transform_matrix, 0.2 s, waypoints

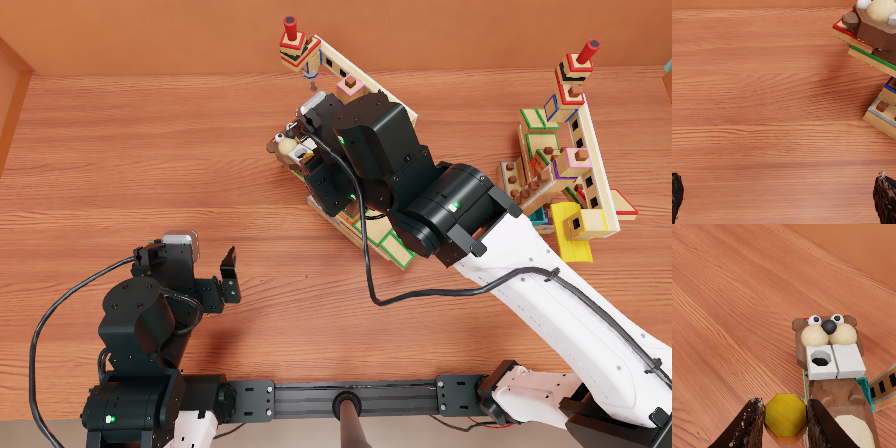R 328 58 319, 56 55 -62, 69 -72 -1, 18. L 225 239 215, 85 -5 -52, -5 -100 1, 96. Camera 60 34 796, 34 -1 -94, -3 -100 0
right matrix: 0.457 0.689 0.563 0.328 0.419 -0.725 0.546 0.058 0.785 -0.013 -0.620 0.319; gripper: 0.018
left matrix: 0.521 -0.050 0.852 0.225 -0.018 -0.999 -0.047 0.239 0.854 0.009 -0.521 0.215; gripper: 0.096

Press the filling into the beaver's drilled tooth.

right matrix: 0.492 0.726 0.481 0.308 0.490 -0.688 0.536 0.070 0.720 -0.028 -0.694 0.287; gripper: 0.000
left matrix: 0.521 -0.048 0.852 0.225 -0.018 -0.999 -0.045 0.239 0.854 0.008 -0.521 0.215
